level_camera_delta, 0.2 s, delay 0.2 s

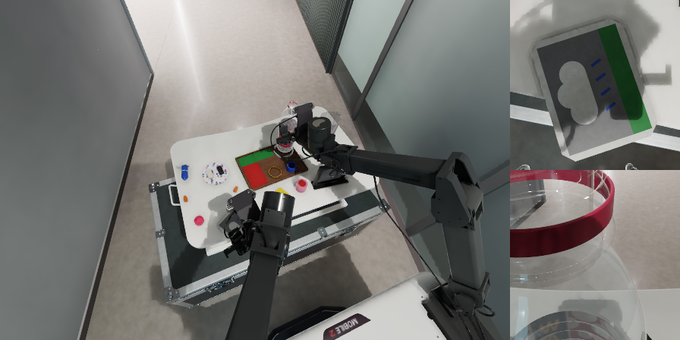R 118 545 568, -38 26 89, 92 0 39, 64. L -18 578 205, -29 86 43, 84 0 55, 45. Camera 709, 0 83 56, 100 0 0

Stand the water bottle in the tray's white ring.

R499522500498499498490 L500500500500500500499
